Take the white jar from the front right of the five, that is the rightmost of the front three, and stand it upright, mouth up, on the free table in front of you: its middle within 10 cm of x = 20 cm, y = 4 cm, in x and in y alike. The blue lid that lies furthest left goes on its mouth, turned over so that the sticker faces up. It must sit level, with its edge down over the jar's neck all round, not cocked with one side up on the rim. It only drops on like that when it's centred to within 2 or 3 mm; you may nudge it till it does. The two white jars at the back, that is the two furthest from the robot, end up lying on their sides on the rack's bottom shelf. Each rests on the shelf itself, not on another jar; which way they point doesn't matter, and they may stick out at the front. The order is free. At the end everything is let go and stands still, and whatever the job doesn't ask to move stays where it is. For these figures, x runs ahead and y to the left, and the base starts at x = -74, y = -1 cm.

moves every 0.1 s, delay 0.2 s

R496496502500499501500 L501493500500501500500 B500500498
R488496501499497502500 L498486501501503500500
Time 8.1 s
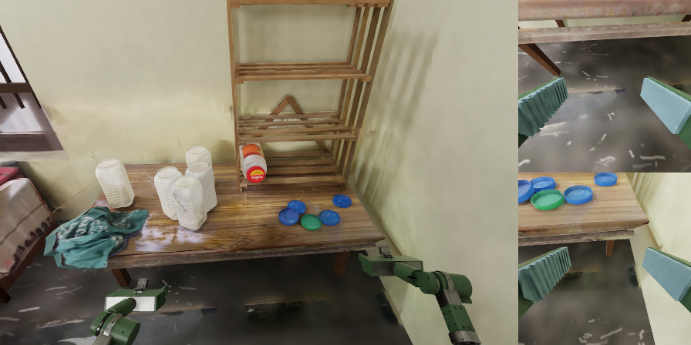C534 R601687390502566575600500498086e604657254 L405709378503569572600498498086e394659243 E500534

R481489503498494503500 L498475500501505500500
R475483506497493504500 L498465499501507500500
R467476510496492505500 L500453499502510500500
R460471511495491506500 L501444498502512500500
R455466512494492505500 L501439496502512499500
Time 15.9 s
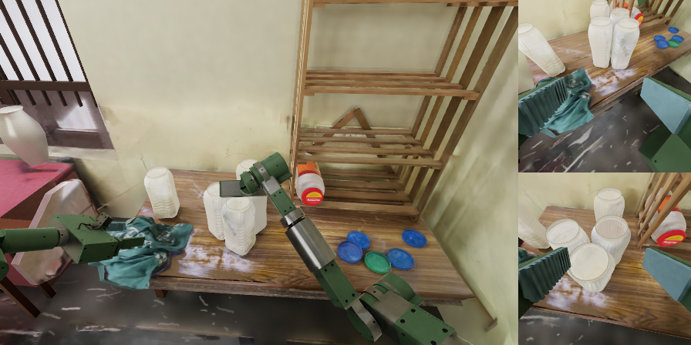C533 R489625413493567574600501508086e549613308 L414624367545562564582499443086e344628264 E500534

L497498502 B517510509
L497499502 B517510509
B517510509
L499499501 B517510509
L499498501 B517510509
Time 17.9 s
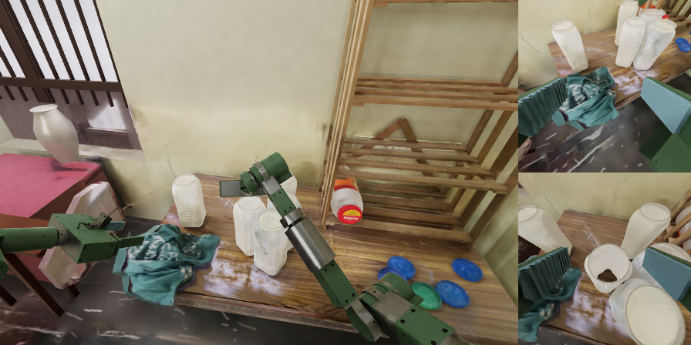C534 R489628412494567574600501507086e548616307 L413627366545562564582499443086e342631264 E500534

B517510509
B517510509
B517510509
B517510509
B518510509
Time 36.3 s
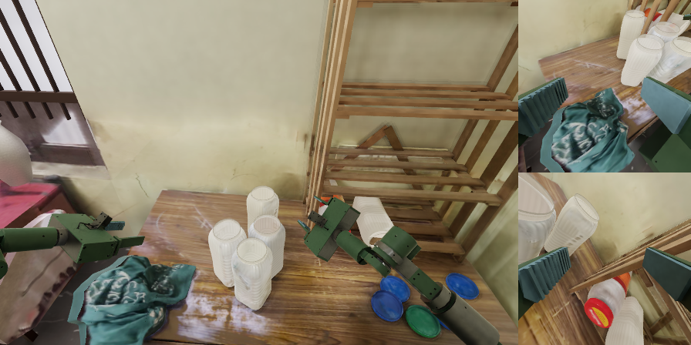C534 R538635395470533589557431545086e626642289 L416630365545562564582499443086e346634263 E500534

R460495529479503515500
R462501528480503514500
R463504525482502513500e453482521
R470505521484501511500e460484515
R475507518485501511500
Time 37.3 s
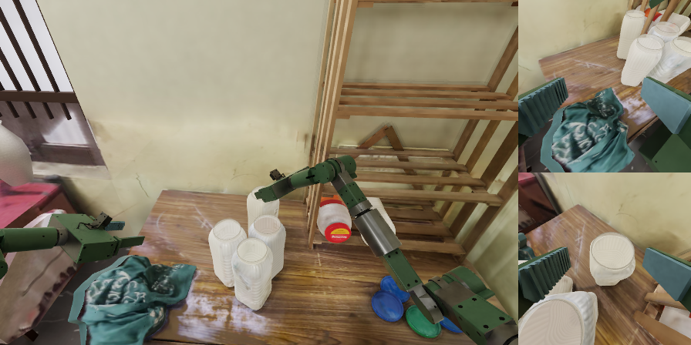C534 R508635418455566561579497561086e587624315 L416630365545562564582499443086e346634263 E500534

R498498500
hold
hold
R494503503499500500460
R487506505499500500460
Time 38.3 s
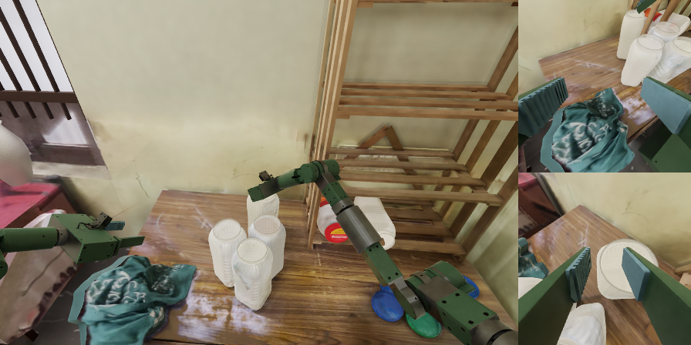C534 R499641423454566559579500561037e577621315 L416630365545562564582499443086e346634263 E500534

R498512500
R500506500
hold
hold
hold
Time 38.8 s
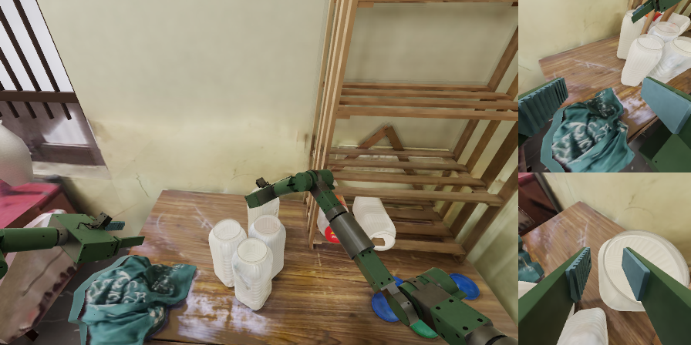C534 R497648424454566559579500561037e574623313 L416630365545562564582499443086e346634263 E500534

R500499500500500500464
R500500500500500500464
R500500500499500500481
hold
hold
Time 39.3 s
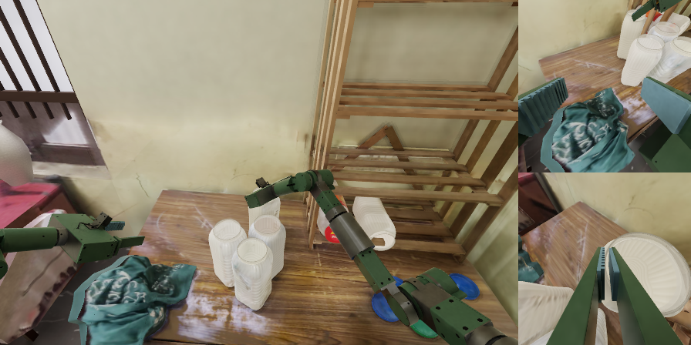C534 R497648424454566559579500561005e574623313 L416630365545562564582499443086e346634263 E500534

hold
R500496500
R500491500
R500485500
R500481500
R500484500
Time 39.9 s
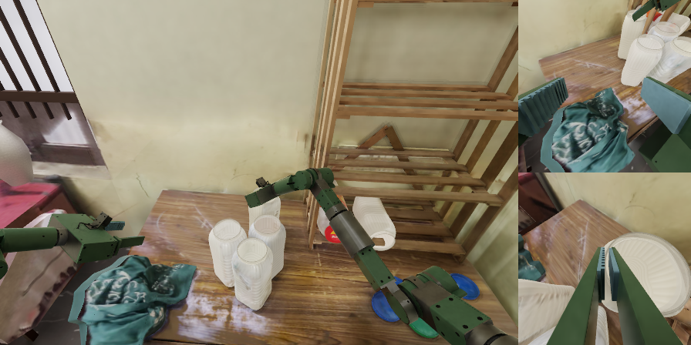C534 R497647423454567558579501561005e573622314 L416630365545562564582499443086e346634263 E500534

R500488500e493498499
R500493501e493500498
R499498500
hold
hold
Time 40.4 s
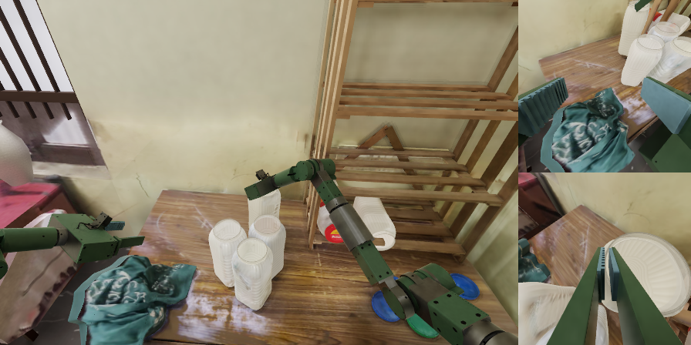C534 R497640424454567558579501561005e572620315 L416630365545562564582500443086e346634263 E500534

R499493502
R499486503501500500496
R500474503502500500496
R500464503503500501496
R504455497506501505496
R509450491508503509496e501513491
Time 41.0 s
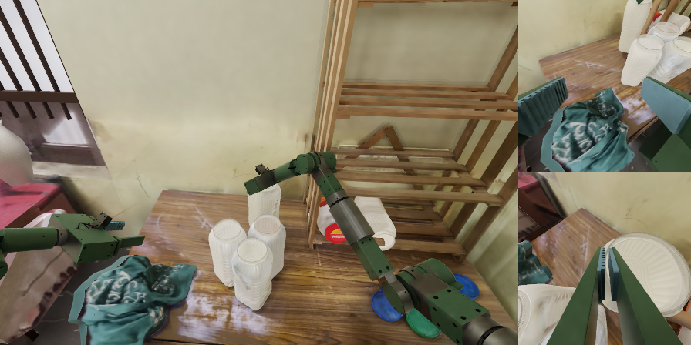C534 R497632424454566559579500561005e571619315 L416630365545562564582500443086e346634263 E500534

R517456484510504514496e504532477
R521463477513506518496
R526469470514507519496
R530473466514507520496
R532476460514508520496
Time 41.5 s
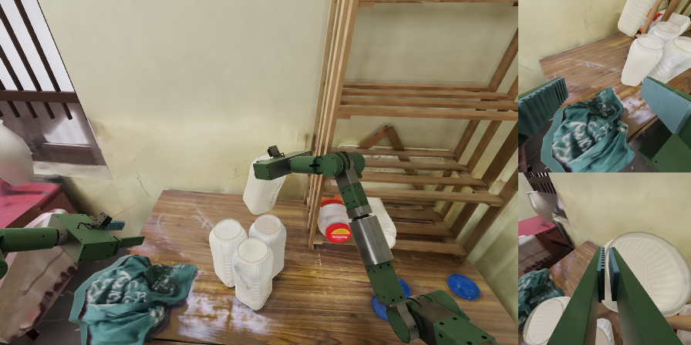C534 R504607416446539574582508556005e574631305 L416630365545562564582500443086e346634263 E500534

R533477454513508519496
R535482452510508518496
R536487451508508517496
R537493450507508516496
R538498450505508514496
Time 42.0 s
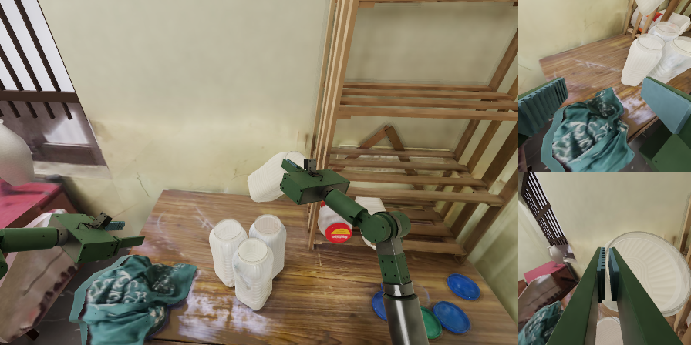C534 R522593393451500587584526547005e577653275 L416630365545562564582500443086e346634263 E500534

R539504450503508513496
R539508451502508513496
R541514453500508512496
R542518454499509511496
R544522459498510511496
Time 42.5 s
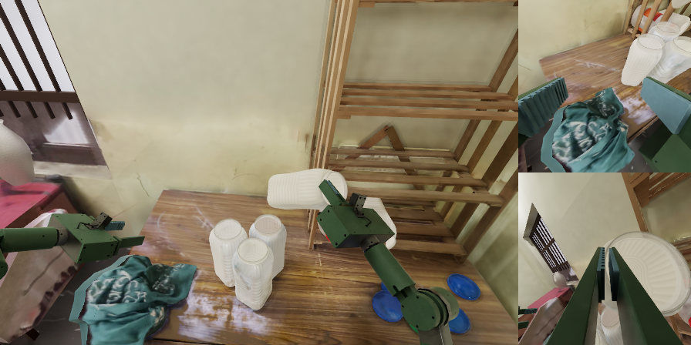C534 R543593366468481593582544537005e579661237 L416630365545562564582500443086e346634263 E500534

R546526463498511511496
R551527471498513510496
R554527477498514509496
R556527483499514508496
R557527488500515507496
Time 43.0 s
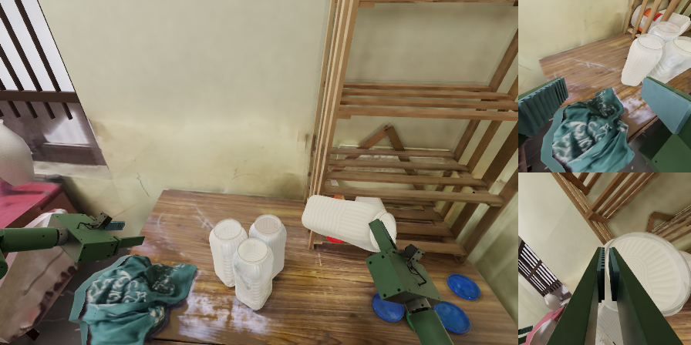C534 R569604347493479597577561519005e582655201 L416630365545562564582500443086e346634263 E500534

R558526491500515506496
R558526491501515506496
R558525491502515506496
R558524492502514506496
R558525494503514507496
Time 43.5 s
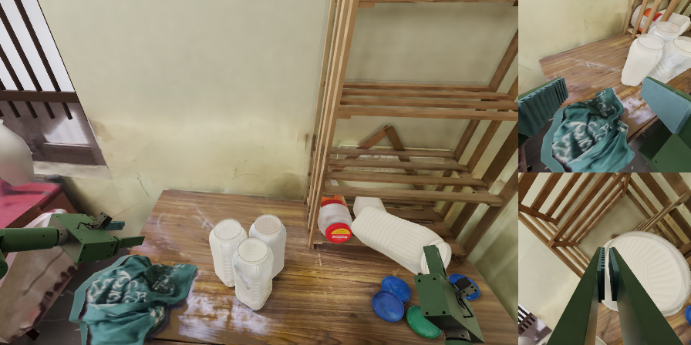C534 R601618340523478595571570499005e582650190 L416630365545562564582500443086e346634263 E500534

R558526496504515508496
R553528506505515509496
R549528515506515510496
R538529530508513513496
R529530541509511514496
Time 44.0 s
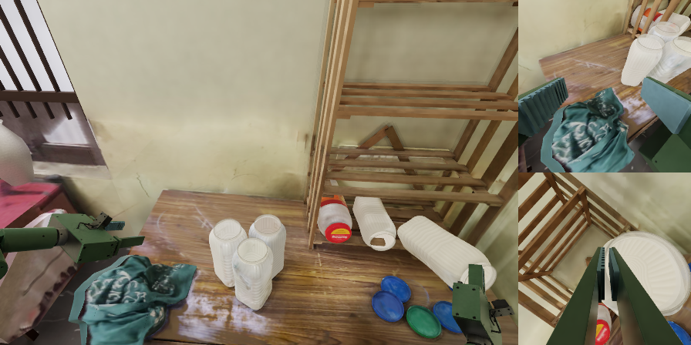C534 R632633340551478583557581486005e578652199 L416630365545562564582500443086e346634263 E500534

R520528550509510515496
R514526555510509516496
R508525555509507516496
R505523554508506515496
R502521549507506514496
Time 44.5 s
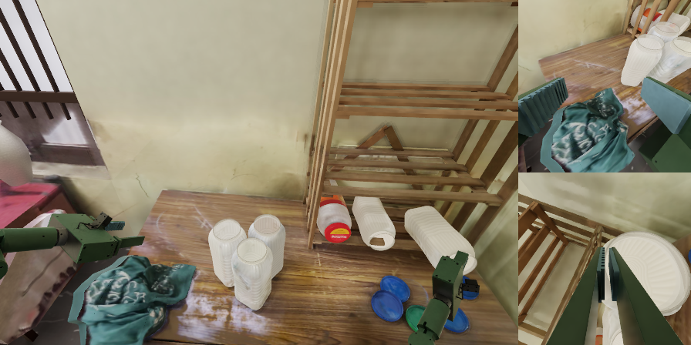C534 R645651364572484568530595491005e570658234 L416630365545562564582500443086e346634263 E500534

R500519544506505512496
R499517536505504510496
R499516530503504508496
R499514522502502505496
R499513516501501503496
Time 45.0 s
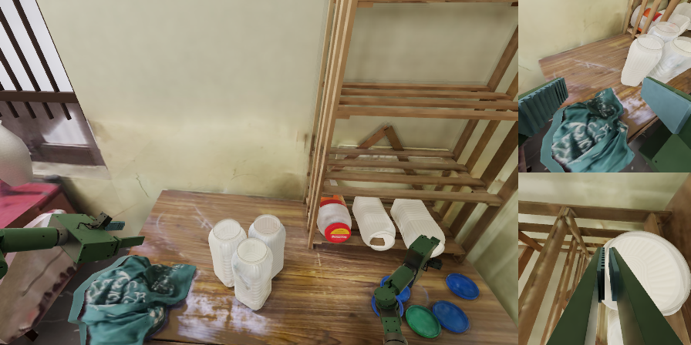C534 R645663387581496559506600499005e569655262 L416630365545562564582500443086e346634263 E500534

R500511510
R499508506
R500503502
Re505502499
Re505502499
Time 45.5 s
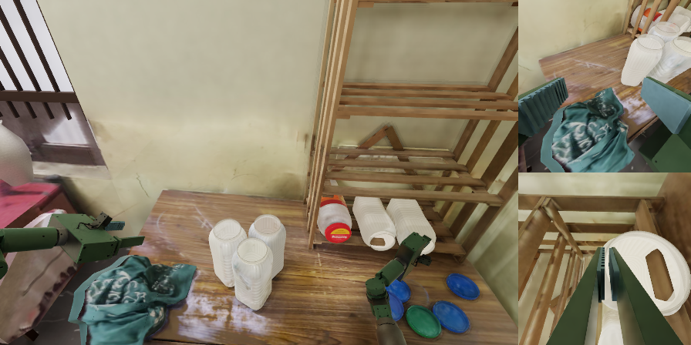C534 R645669393582498557502600500005e571653271 L416630365545562564582500443086e346634263 E500534

hold
hold
hold
R500500500500500499540
R500500500500500499540
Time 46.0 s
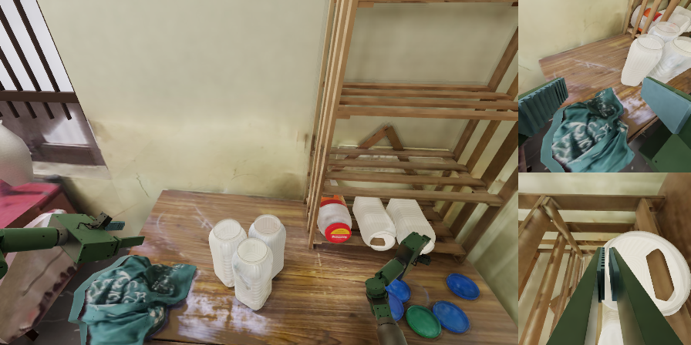C534 R645669394582498557502600500005e572653271 L416630365545562564582500443086e346634263 E500534

R500500493500500500540
R498500487500500500540
R498502481499497499532
R498504478499495498514
R500505486498489495500
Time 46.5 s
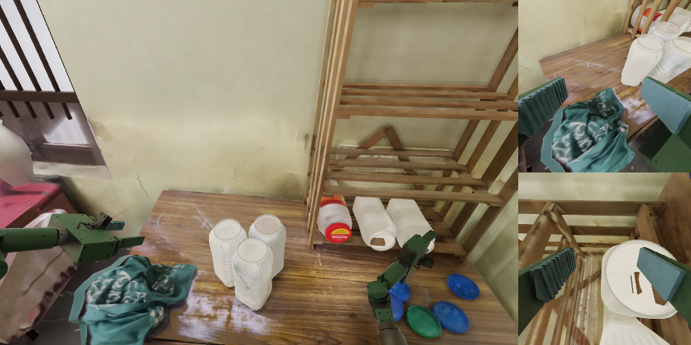C534 R645668390581497558504600501078e574655267 L416630365545562564582500443086e346634263 E500534

R500507496497482493500
R502508499494479491500
R501509501492477490500
R500508499491476491500
R500507497489476491500
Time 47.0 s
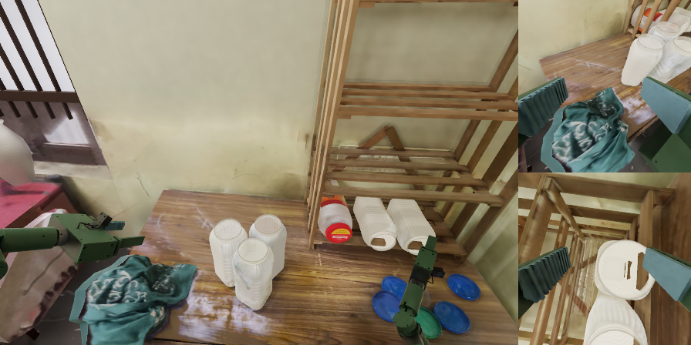C534 R644672386560493580515599497086e588661247 L416630365545562564582500443086e346634263 E500534

R499507496486478492500
R499507496484481492500
R496506496482483492500
R493504496480483491500
R489502495480486491500
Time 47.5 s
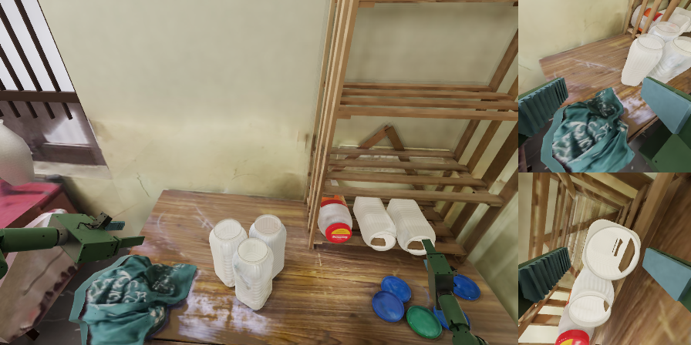C534 R642675386523510597533593482086e618660233 L416630365545562564582500443086e346634263 E500534

R488503495481489490500
R482506494481494488500
R478507492481498486500
R474506491484501486500
R474505491487504486500
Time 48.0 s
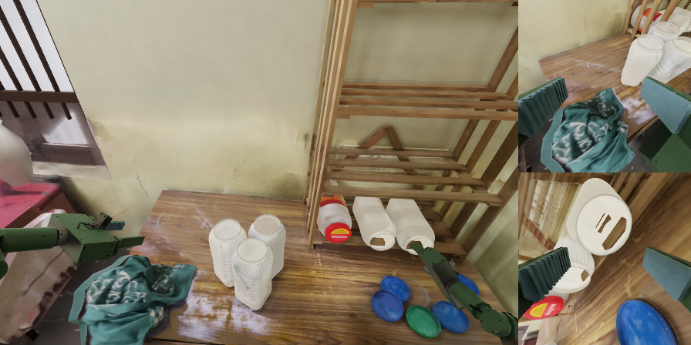C534 R635679382509544589556571459086e618660235 L416630365545562564582500443086e346634263 E500534

R473506488490506486500 L507501502500501499500
R473505486492506486500 L513502504
R472506484494506486500 L525503508500503500500
R471508481496506485500 L534503512500505500500
R471509479497505485500 L546503515500506500500
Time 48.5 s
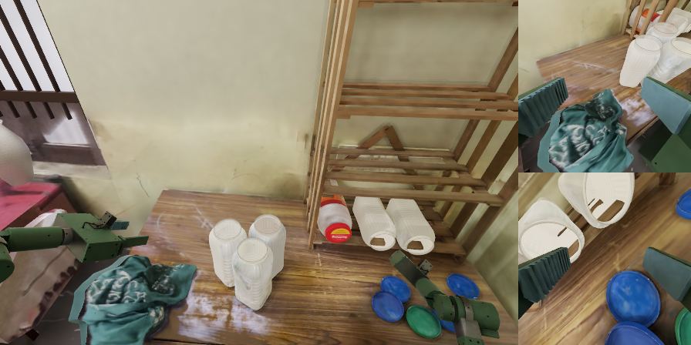C534 R622682376532556576567543440086e591662239 L420631366546562563581499441086e349635266 E500534

R473509478498504486500 L555504517499507500500
R475509475499503486500 L560503519499507500500
R476510474500503486500 L562503519500507500500
R477511472500502486500e484492473 L564503517500507500500
R476513470500501486500e500497472 L563502517499506501500
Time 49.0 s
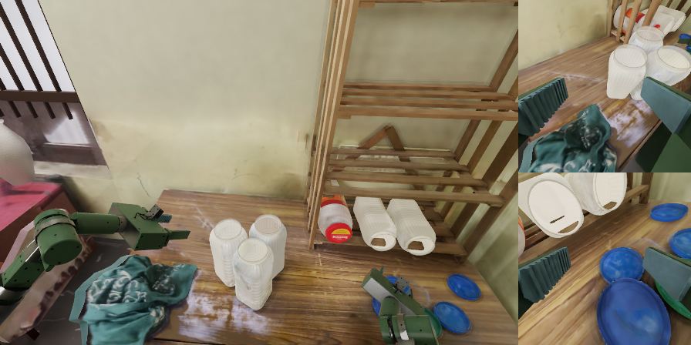C534 R608686364553546571571522433086e567658229 L448634375553563556573499432086e365638284 E500534

R479513468502500485500 L561502516499506501500
R480513466503499485500 L560501515500506501500
R484513470503498487500 L554500512500505501500
R488512476503498488500e524505489 L547500510500504501500
R494512485503499491500e524507499 L538500508500503501500
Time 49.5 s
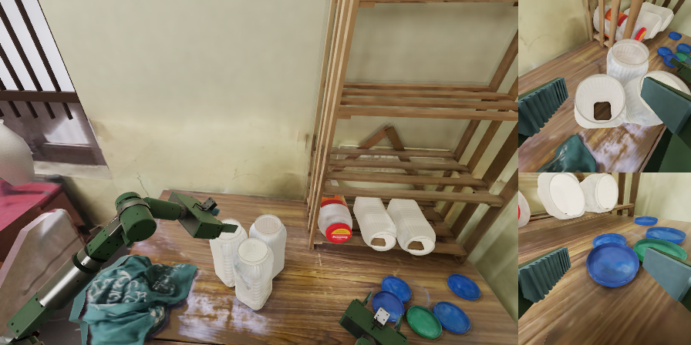C534 R596693347564528572573507432086e564655216 L480636384558565549565499424086e388637300 E500534

R499511493503499493500 L531499506499502501500
R503508501502500496500 L522499504
R506505507 L515499503500501501500
R504501505 L507500501
L502499500
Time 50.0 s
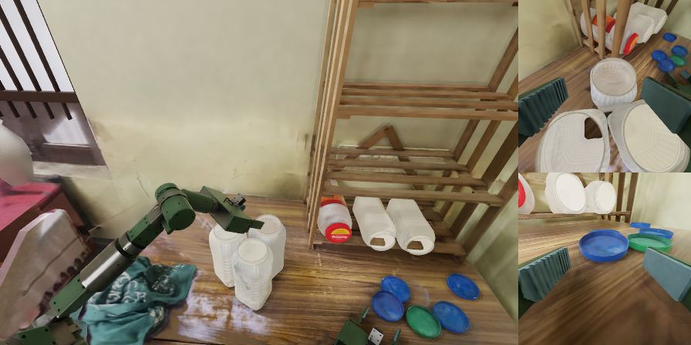C534 R594700342566517573575500433086e572658215 L497637387559567546562499422086e402633307 E500534

hold
hold
R504502505 L503502507500500500460
R507505510499500501500 L506503514500500500460
R509503513 L510508521500500500468
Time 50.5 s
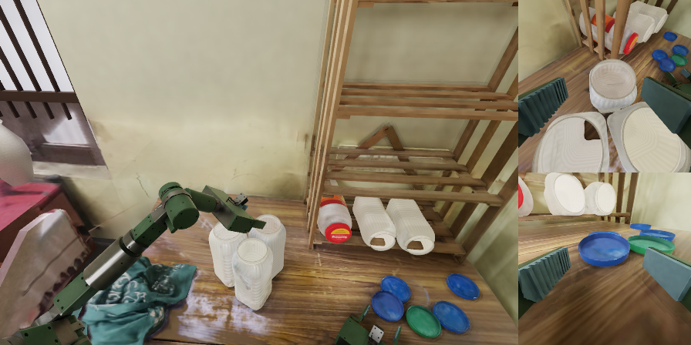C534 R595700343566517573574500433086e573658217 L498637388558567546562500422078e403632308 E500534

R510501514 L512513525500500499487
R509500510 L509517518
R507499506 L506519511
R505498506 L503516506
R505498506 L501512502
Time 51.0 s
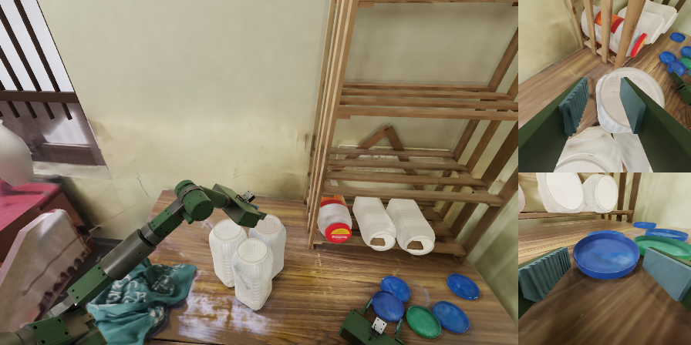C534 R600701349566518573574501433086e575659221 L503643398559567546562500421037e408630310 E500534

R503499503 L501506500
hold
hold
hold
R500500500500500501487 L500500500501501500464
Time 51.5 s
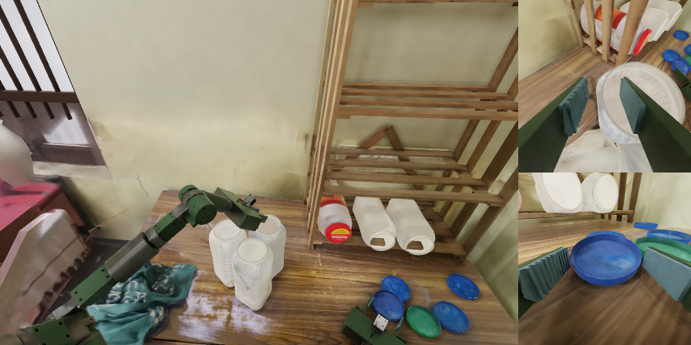C534 R601701351566518573574501433086e575660222 L504647399559567546562499421037e409631309 E500534

R500500500500500501487 L500500500500500501464
R500500500500500500489 L500500500500500500481
R500500500500500500490
R500500500500500500490
hold
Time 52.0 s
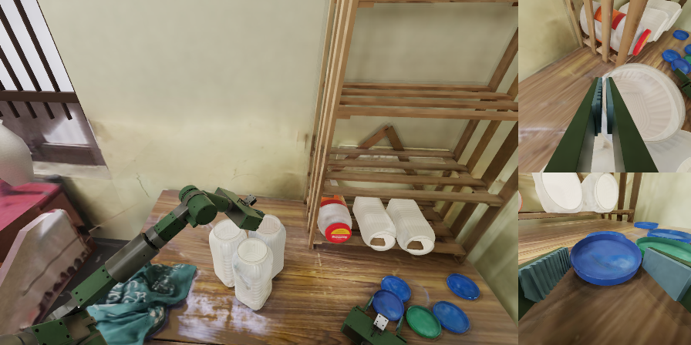C534 R601701351566519573574501433085e575660222 L504647399559566546561500421004e409631309 E500534

R499493499 L500496501
R498487497 L501491502
R495487495 L502489502
R493489493 L502488503
R496494495 L502493502
L501498500
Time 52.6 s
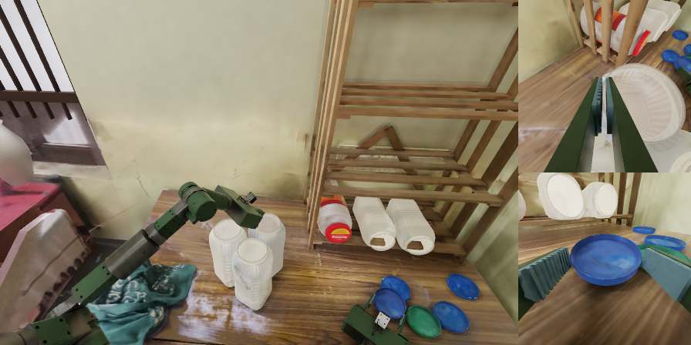C534 R600696350566518573574501433085e574659220 L504645400559567546561500421004e409630310 E500534

hold
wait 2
R498494498
R496487496
R492477491
R488468487501499501490
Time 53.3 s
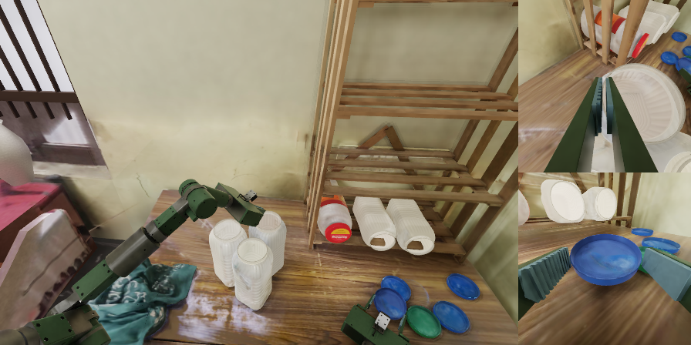C534 R599693348566518573574501433085e573658217 L504644400559567546561500421004e409629311 E500534

R487467487503498507490e496493478
R487469488503498512490e498493478
R488480492505497520490
R489489496507495526490
R489493498507496528490
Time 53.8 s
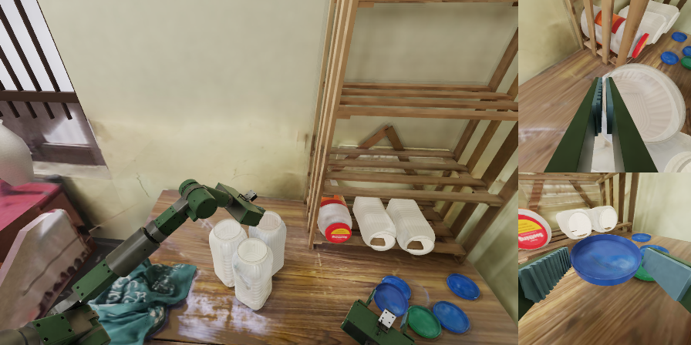C534 R593677343560523576576514436085e570655207 L504644400559567546561500421004e409629311 E500534

R489495499508496530490
R488495499507496530490e523501489
R487495499506497529490e527503492
R487493499506496529490
R488492499507496530490
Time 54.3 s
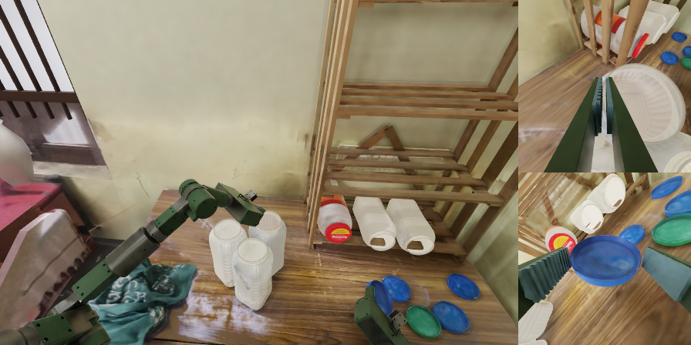C534 R585673342535540585559561447085e576653198 L504644400559567546561500421004e410629311 E500534

R488490498507496531490 L506499498
R488489497506495532490 L512497497
R488486496507494534490 L522495492501501500497
R487484495507494536490 L531494487501502499497
R486480493507494539490e551488489 L538496477500505498497
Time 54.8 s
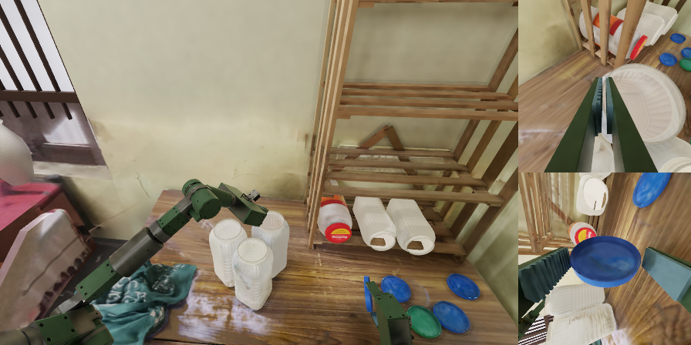C534 R578667341502540592515591460085e597653195 L508643399559566546561500421004e412629311 E500534

R486478491508494542490e552485491 L542498468499507498497
R488476488508496543490 L545500463499508498497
R488474486507497543490 L547501461499509497497
R489475484507497541490 L545503465499507498497
R491476483507498538490 L542504469500505499497
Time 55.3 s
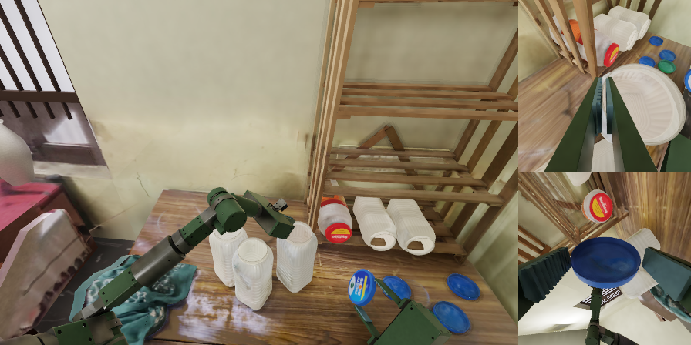C534 R570654336471512595446579473085e624647191 L529642384566565538552498415004e424631309 E500534

R493477484507499534490 L537504476500503501497
R495479485506499531490 L533505482500501503497e523494498
R497483486505500527490 L526505487501500503497
R498485487505500523490 L520506491501500503497
R499489490504500519490 L511508495
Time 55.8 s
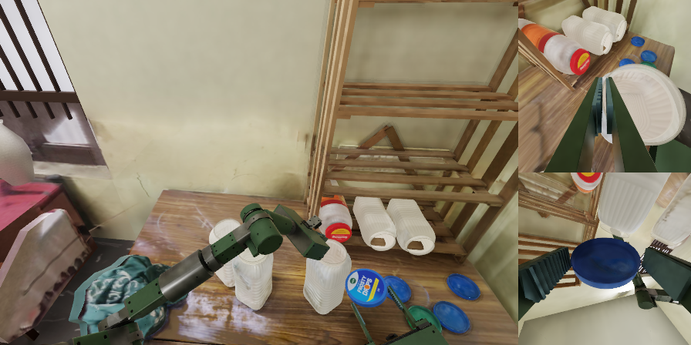C534 R566642327471479593407530478085e638643194 L550644370567566534546498411004e436631305 E500534

R499491492503500516490 L504508498
R500493494502500511490 L501505500
R500496496501500507490
R500498498501500503490
Re504500505
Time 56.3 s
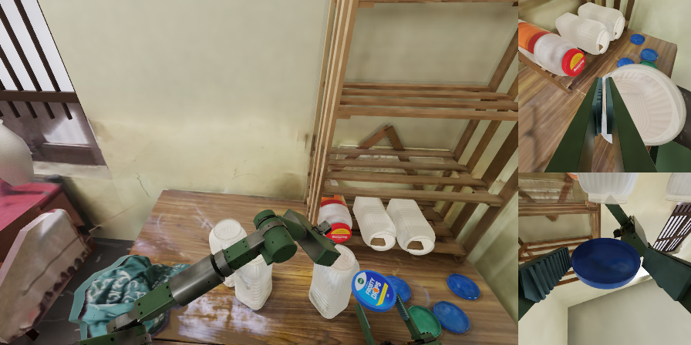C534 R566637322479466592402503478085e636645195 L554647368566567534547499412004e440630304 E500534

Re504500504
hold
hold
hold
L500499500500500500540
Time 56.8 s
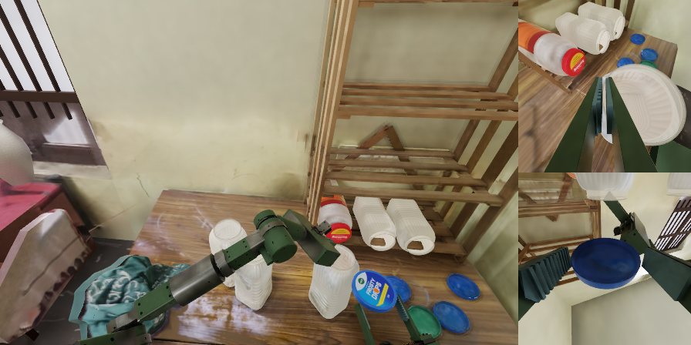C534 R565636322480465591402501478085e636645196 L554647368566567534547499412004e440630304 E500534

L500499500500499500540
L499494499500500500540
L498488499500500500540
L489481496500500500533
L482475493500500500515
R499501507e502503509 L470476489
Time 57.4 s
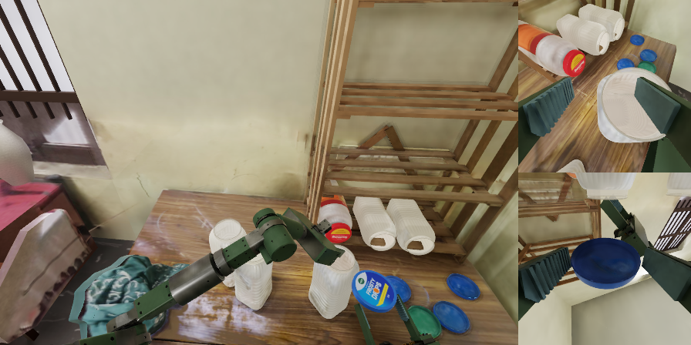C534 R565636322480465591402501478085e636645197 L553643368566567535547499412078e439630304 E500534

R497501515e499507513 L461478485
R494502526499500499490 L460485485
R492504534 L463490485
R492504533499500500490 L469493488
R493505530 L475495491e489510491
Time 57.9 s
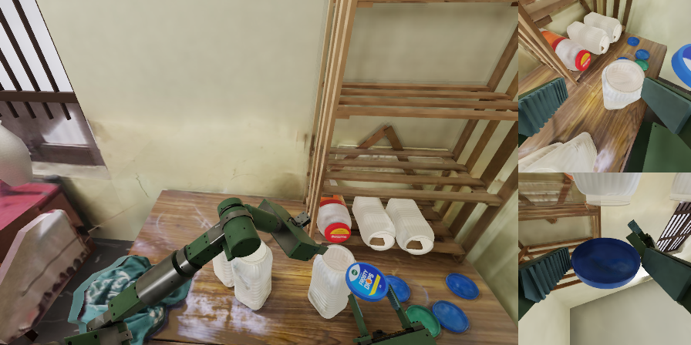C534 R564638330479466592402502478085e635649202 L536631361566566535547500412086e429633305 E500534

R495504522 L482497493e496510490
R497503515 L488499495
R498501507 L494500498
L498500499
hold
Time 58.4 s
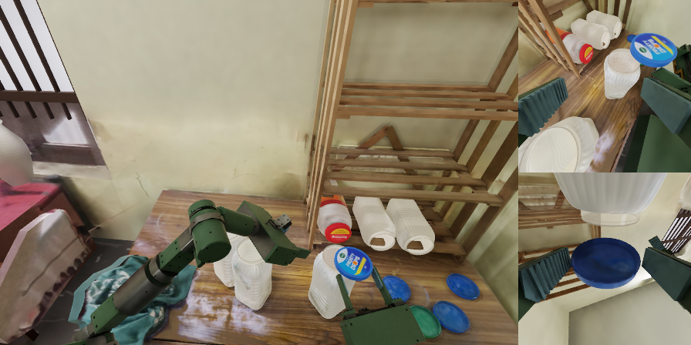C534 R561640343479467592402502479084e630654212 L526629357566566535547499412086e423637303 E500534

hold
hold
R498502505
R496504511
R495505516
R493507519
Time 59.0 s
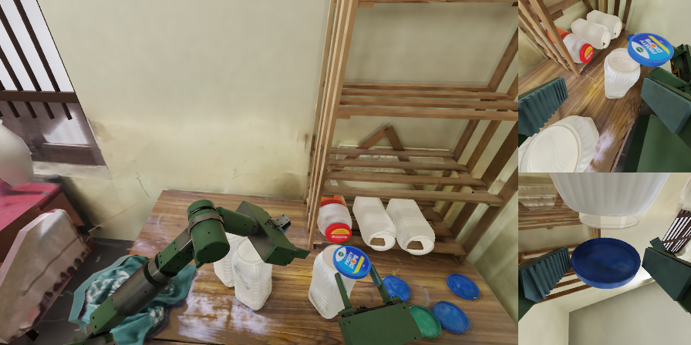C534 R561641344479467592402502479084e629655214 L525629357566566535547500412086e423637303 E500534

R494507517
R495507514
R497507509
R498506505
R499503503
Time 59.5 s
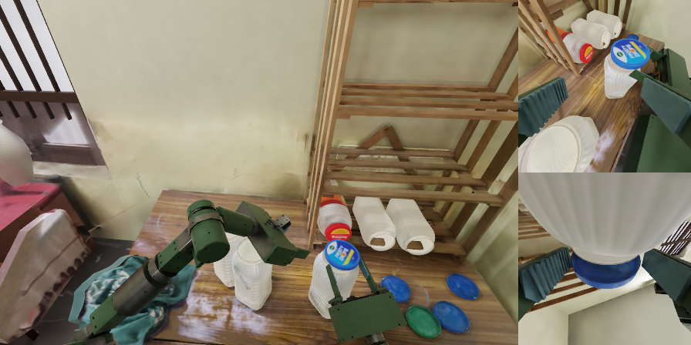C534 R558645353479467592402502479084e625657221 L525629357566566535547500412086e423637303 E500534

hold
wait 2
R500501500
R500503501
R500504501
R500504500
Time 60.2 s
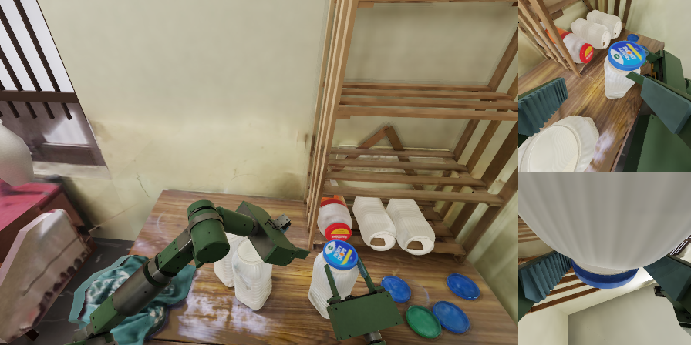C534 R558647354479467592402502479084e625658222 L525629357566566535547500412086e423637303 E500534

R500504500
R500504500
R500502500
Re504499504
Re504499503
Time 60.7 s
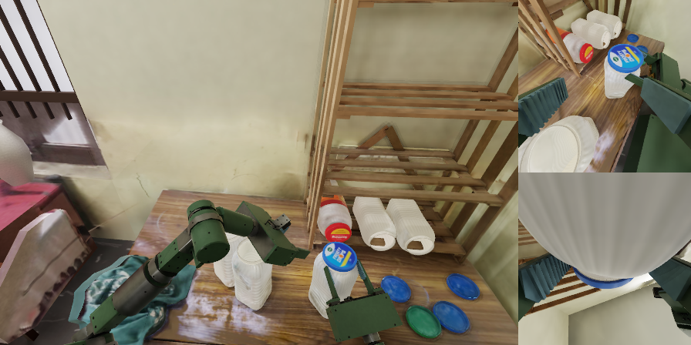C534 R558649354479467592402501479084e625658223 L525629357566566535547500412086e423637303 E500534

hold
hold
hold
R500500500500500499514
hold
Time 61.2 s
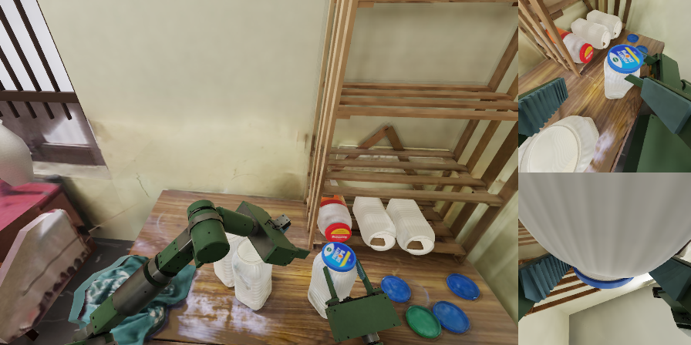C534 R557649354479467592402501478084e625658224 L525629357566566535547499412086e423637303 E500534

hold
hold
R501500494
R503499488
R505498480
